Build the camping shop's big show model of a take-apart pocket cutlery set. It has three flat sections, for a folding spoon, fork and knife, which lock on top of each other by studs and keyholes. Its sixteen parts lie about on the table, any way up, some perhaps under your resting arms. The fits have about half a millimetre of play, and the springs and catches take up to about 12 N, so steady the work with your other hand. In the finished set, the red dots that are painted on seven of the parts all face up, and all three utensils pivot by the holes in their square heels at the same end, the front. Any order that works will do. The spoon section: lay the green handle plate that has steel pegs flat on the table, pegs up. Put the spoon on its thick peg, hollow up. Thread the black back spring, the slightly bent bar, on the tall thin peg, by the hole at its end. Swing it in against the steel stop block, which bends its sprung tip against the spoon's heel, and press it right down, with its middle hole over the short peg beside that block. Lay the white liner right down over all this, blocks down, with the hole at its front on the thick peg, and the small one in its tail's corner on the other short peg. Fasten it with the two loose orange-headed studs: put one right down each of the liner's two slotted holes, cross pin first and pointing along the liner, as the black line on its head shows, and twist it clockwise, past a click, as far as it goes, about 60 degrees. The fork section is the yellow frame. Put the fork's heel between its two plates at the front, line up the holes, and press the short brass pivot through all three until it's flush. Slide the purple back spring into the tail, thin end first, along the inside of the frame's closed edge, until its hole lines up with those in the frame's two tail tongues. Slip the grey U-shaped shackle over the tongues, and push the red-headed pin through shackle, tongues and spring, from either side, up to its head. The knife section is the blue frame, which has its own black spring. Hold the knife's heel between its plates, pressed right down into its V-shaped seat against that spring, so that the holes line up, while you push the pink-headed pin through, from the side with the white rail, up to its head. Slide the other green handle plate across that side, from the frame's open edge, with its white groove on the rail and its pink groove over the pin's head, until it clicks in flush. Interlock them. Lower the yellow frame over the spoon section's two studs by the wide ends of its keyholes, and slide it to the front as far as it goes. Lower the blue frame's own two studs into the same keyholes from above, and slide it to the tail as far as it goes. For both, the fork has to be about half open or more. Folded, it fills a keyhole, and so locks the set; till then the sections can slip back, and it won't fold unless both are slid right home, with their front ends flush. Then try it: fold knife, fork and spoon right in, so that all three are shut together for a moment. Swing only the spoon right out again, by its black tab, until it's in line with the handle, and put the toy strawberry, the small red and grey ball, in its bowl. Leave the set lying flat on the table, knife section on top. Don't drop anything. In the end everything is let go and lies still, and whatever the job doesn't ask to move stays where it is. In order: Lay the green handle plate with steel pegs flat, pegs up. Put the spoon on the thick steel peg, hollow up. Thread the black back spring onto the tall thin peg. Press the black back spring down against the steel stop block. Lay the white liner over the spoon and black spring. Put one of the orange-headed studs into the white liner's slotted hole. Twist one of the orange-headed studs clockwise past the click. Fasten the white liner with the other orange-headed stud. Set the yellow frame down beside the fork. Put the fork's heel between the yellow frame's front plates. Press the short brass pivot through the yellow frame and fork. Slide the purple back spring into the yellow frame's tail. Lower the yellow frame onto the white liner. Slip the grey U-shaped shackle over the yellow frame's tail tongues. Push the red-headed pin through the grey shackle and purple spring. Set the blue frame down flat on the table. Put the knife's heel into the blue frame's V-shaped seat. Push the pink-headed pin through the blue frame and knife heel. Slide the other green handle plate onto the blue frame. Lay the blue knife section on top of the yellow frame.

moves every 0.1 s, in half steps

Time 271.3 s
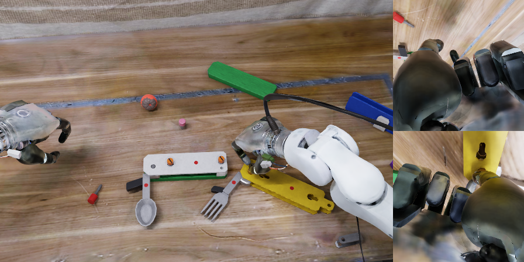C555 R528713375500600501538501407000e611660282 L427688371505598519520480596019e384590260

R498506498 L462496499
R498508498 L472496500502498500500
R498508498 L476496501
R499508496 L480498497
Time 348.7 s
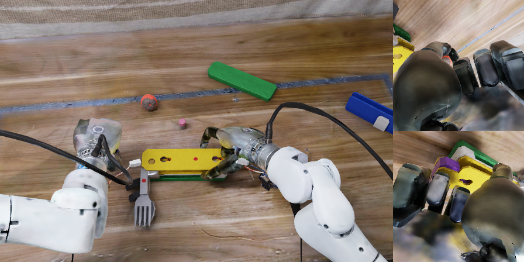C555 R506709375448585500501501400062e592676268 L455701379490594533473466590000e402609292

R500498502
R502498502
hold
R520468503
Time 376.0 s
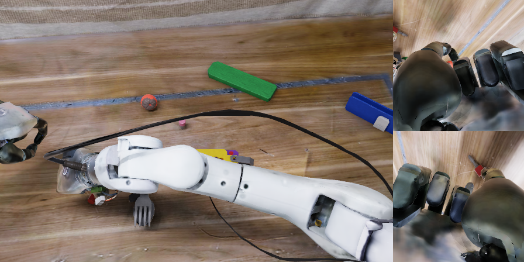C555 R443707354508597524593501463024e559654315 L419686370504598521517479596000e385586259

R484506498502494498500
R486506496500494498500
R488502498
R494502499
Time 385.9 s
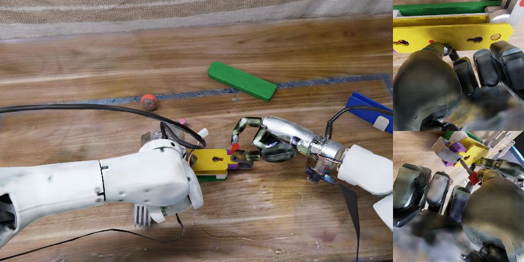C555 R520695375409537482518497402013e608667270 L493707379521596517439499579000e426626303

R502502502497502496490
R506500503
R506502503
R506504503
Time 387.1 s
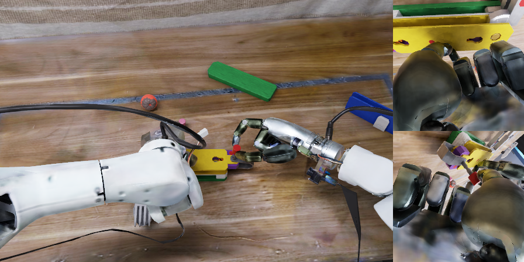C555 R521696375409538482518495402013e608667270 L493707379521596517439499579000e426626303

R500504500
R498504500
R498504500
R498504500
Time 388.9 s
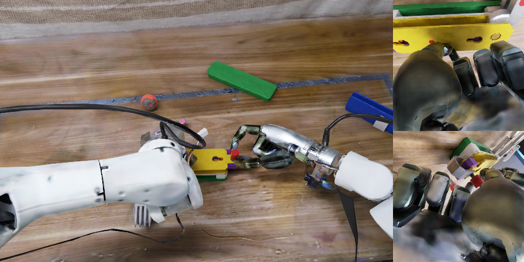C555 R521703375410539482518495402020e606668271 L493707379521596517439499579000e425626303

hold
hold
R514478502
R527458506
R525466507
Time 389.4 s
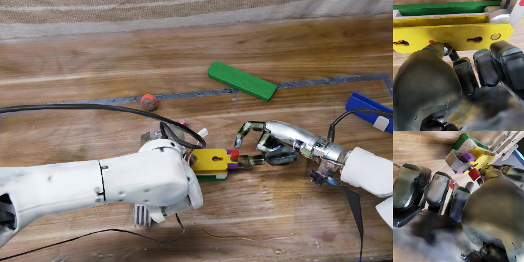C555 R524699376410538481518495402020e608667271 L493707379521596517439499579000e425626303

R509486505
R500500498
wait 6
R500496500502502486495
R496494501506502473495
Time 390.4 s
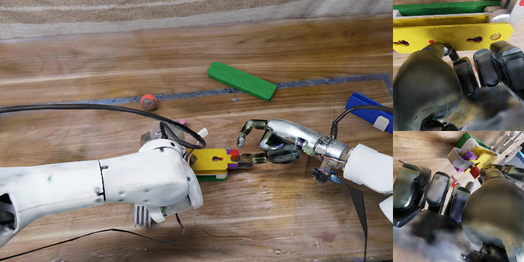C555 R524699376412545483517494402019e610665270 L493707379521596517439499579000e425626303

R490484499510500467492
R488484498510500467495
R488486496508500467494
R486486496508500467500
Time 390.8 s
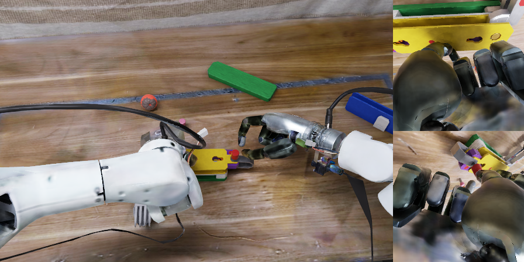C555 R524697376426566487514496401007e615661271 L493707379521596517439499579000e425626303

R483486494508498467500
R483486494508498467500
R483488494506498467495
R483488494506498467495
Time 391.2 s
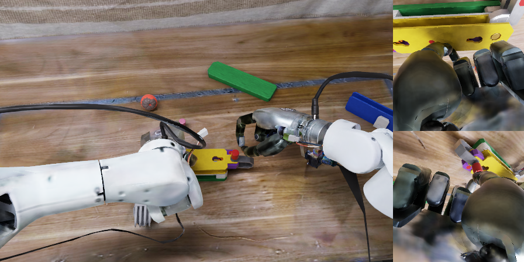C555 R522696376444583491513497401000e617657276 L493707379521596517439499579000e425626303

R481488493508498467500
R481488493508498467500
R481504491505498474500
R485516494504498482500
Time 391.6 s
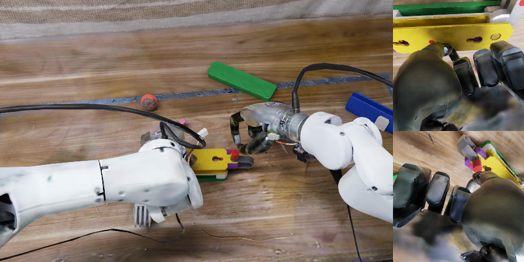C555 R520695376463593496512500401000e616654284 L493707379521596517439499579000e425626303

R491520493501498490500
R493510495
R496502497
R498506500
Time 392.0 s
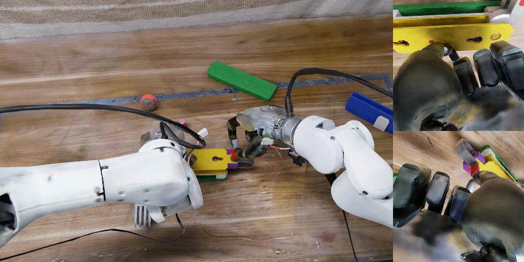C555 R520697375465594496513500401000e615654285 L493707379521596517439499579000e425626303

R498512500
R498514500
R498514498
R498512500
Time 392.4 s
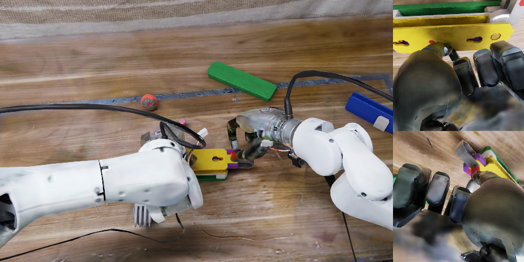C555 R520699376465594496513500401000e615655285 L493707379521596517439499579000e425626303

R498512498
R498514498
R499516494
R499516494
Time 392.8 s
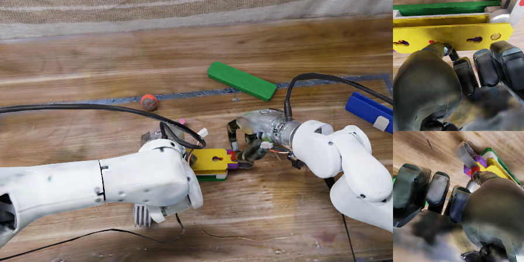C555 R520701376465594496513501401000e615655284 L493707379521596517439499579000e425626303

R499512494
R499506496
R499506496
R499506496
R499506496
R499506496
R499506496
R501506496
R501506496
R501506496
R501504496
R501504496
R501506496
R500504498
R500502498
R500474498
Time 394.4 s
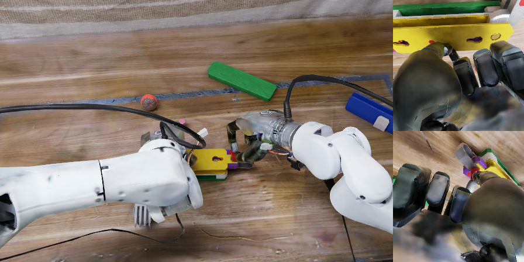C555 R520701375466594496513500401000e615655284 L493707379521596517439499579000e425626303

R500446498
R499450504
R502466514506502501500
R503490506
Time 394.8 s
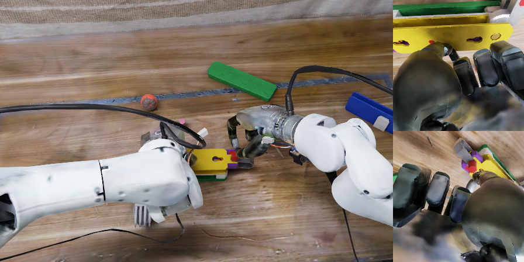C555 R520695374465594495513499401000e615654285 L493707379521596517439499579000e425626303

R501492506
R501492504
R501492504
R501492506
R501492506
R501492506
R501492506
R501492506
R501492506
R501494504
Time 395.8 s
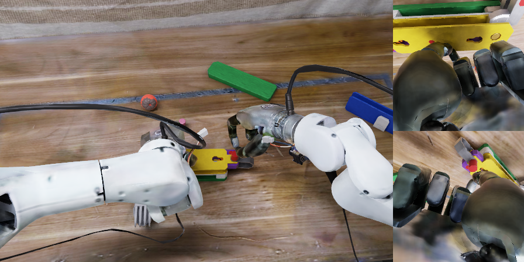C555 R519695375466594495513500401000e615654286 L493707379521596517439499579000e425626303

R501496504
R502496502
R502496502
R502498502
R502498502
R502498502
R502498502
R502498502
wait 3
L500498500
L500494500
L500466500
L500438502
L509442511
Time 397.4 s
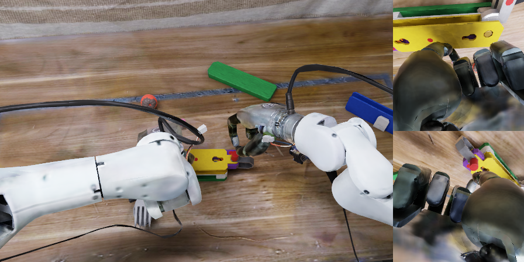C555 R520695375465594496513500401000e615654286 L492703378519597514439500579000e425627302

L512464516505500495500
L507484509
L505484511
L504480513506500499500
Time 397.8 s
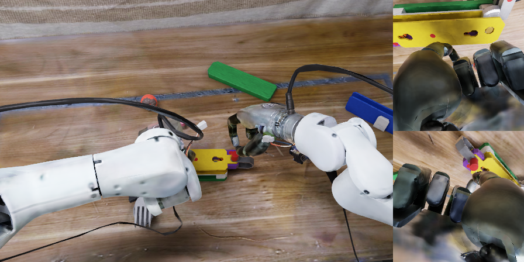C555 R520695375465594496513500401000e615654286 L492702377520597514439501579000e424627302

L504482513506500499500
L504482513
L504482513
L506482513
L506482513
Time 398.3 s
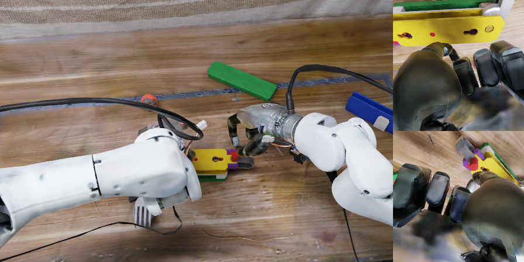C555 R520695375465594496513500401000e615654286 L492701378520597515439501579000e424627302

L505486511
L505486511
L505486511
L505486509
L505486509
L505490509
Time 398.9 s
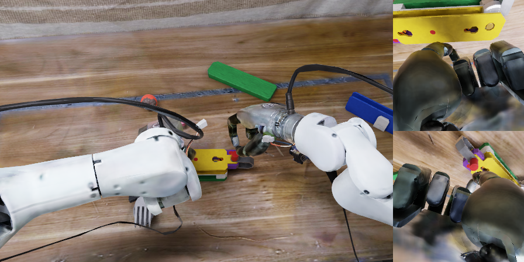C555 R520695375465594496513500401000e615654286 L493701378520597515439500579000e424627302

L503492506
L503492506
L503492504
L503492504
L503492504
L503492504
L503492504
L501496504
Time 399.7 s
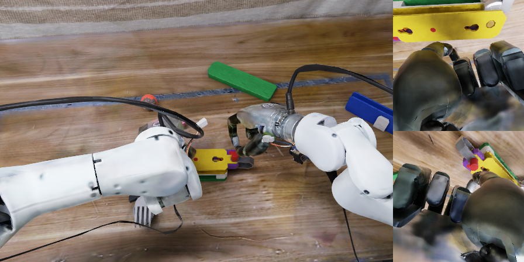C555 R520695375465594496513500401000e616654285 L493700379521597516439500579000e423626302

L502498502
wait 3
R529502506500506502514 L472494498501508504500
R559502512500512502508 L444488495503518506500
R577504516500514502500 L418486493505520511500
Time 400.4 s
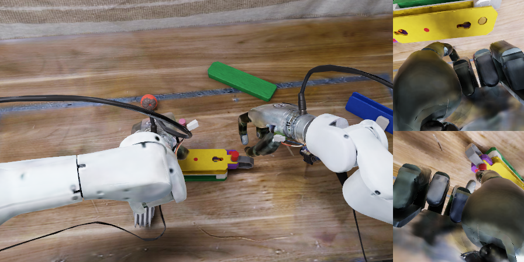C555 R525695376465593497509500400007e618653283 L490699378521597516444498583000e419622301

R575502516502514502500 L412486492505520511500
R577506516502516502500 L415488489503520510500
R577506516499516504500 L413488488503520510500
R577506516499516504509 L413488488503520510500
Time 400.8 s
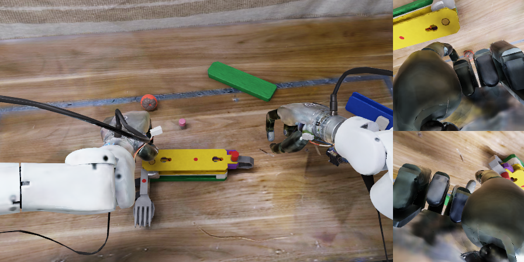C555 R541696379462592502498501400007e623650274 L474695377517597517460491591000e403606294

R580504519502516502509 L411490488503520510500
R579506516502514502505 L411490488503518510500
R579506514500514502507 L411490488503518510500
R579506516499516504506 L413488488503518510500
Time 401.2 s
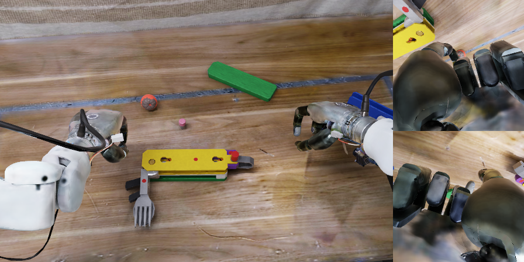C555 R556697382461592506488502401016e626649267 L460693375513598517475486596000e394595283

R579504516501516504500 L411490488503518510500
R577506516501516504506 L408490492503518510500
R577506514499516504506e509490477 L408490492503516508500
R577506514499516504500e509490481 L408488494503516508500
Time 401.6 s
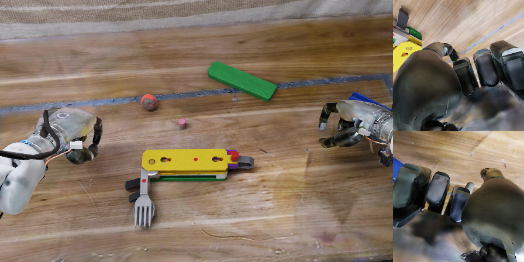C555 R570697385459591511477502403022e627648262 L446691373510598518492483598000e388590271

R579506516500516502505 L410488492503516508500
R579506516500516502505 L410486494503516508500
R577506514499516504500 L412486494505516509500
R577506514501516504500 L412486496505518511500e494484471
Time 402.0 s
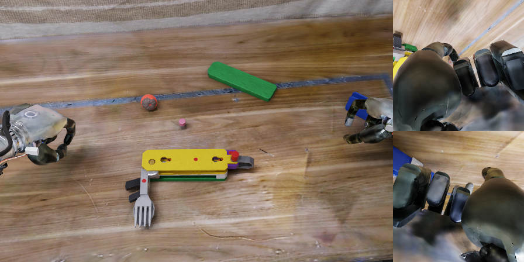C555 R585698389459590516467502405026e628647259 L431688371507598519507480598000e385588261

R577506514501516504500 L412486494503518508500e498482482
R577506514499516504500 L411484498505518511500
R577506516499516504500 L441488502503508506500
R577506516501514504500 L473496503
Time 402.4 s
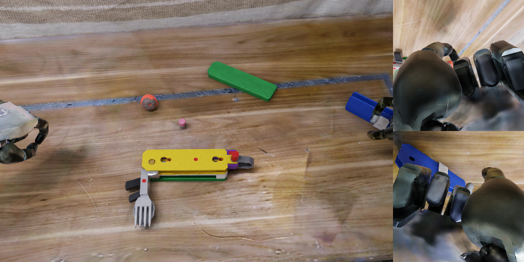C555 R600699392459589520458501409026e628647258 L419686370504598520518479596000e385586259

R577506514501514504500 L496498499
R579506514499516504500
R577508514499516504500
R569506515501514504500
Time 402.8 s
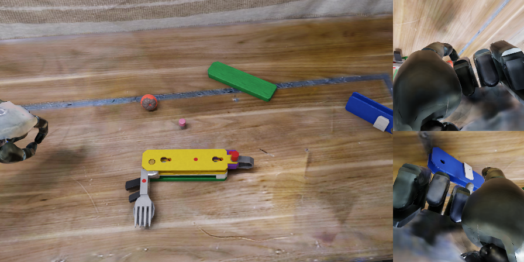C555 R613700394459588524450501413026e628648258 L419686371504598521518479596000e384586259

R545504508502510502500
R537502507500508502500
R535502507499508504500
R537502507499508504500
